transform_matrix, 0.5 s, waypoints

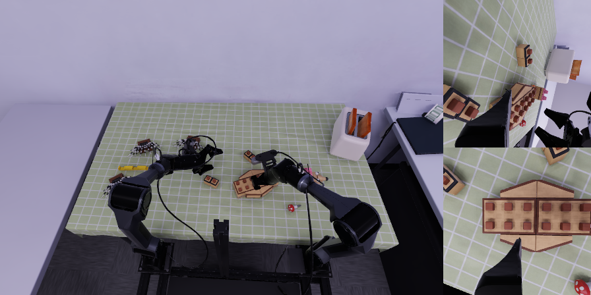R 271 -127 116, 31 12 -94, 37 -93 0, 91. L 353 85 139, 41 -76 -50, 25 -43 87, 91. Camera -195 18 1016, 57 4 -82, 3 -100 -2
right matrix: 0.877 0.365 0.311 0.271 0.344 -0.931 0.124 -0.127 0.335 -0.002 -0.942 0.116; gripper: 0.091
left matrix: 0.878 0.247 0.410 0.353 0.478 -0.434 -0.764 0.085 -0.011 0.866 -0.499 0.139; gripper: 0.091

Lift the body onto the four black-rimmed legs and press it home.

right matrix: 0.887 0.331 0.324 0.272 0.312 -0.944 0.109 -0.123 0.342 0.004 -0.940 0.106
left matrix: 0.878 0.248 0.409 0.353 0.478 -0.433 -0.764 0.085 -0.013 0.867 -0.499 0.139
